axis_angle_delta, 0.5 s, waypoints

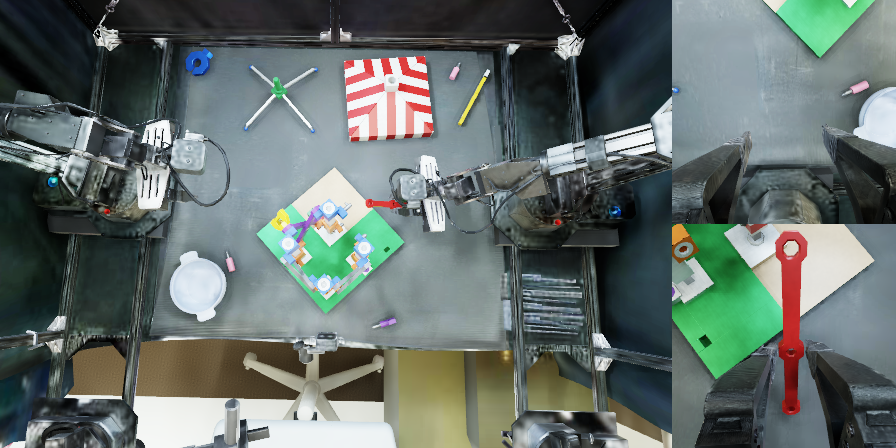R -16 -143 86, -4 66 -75, 99 12 5, 20. L -10 257 213, 0 -35 -94, -100 0 0, 56. Camera -218 -22 935, 18 1 -98, 3 -100 0

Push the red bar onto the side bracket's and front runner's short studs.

right position: -1.9 3.2 3.9; rotation: 0.72 -0.12 0.68 36.8; gripper: 0.0
left position: 0.0 0.0 0.0; gripper: 5.7
